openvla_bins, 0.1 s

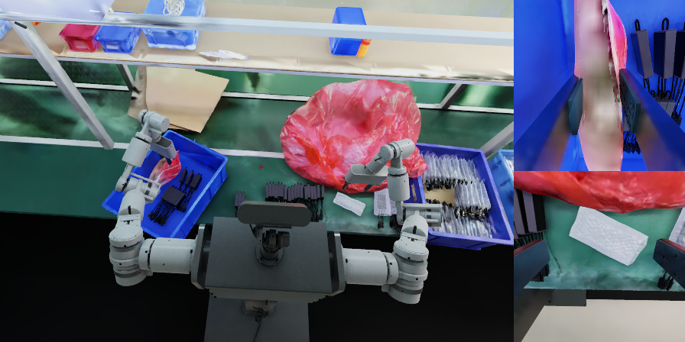R 457 80 1267, -4 46 89, 100 5 1, 94. L -442 -50 1339, -1 51 86, 89 40 -23, 25. Camera 1275, 2 -51 -86

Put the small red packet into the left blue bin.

128 128 128 128 128 128 255 128 129 129 128 128 128 22
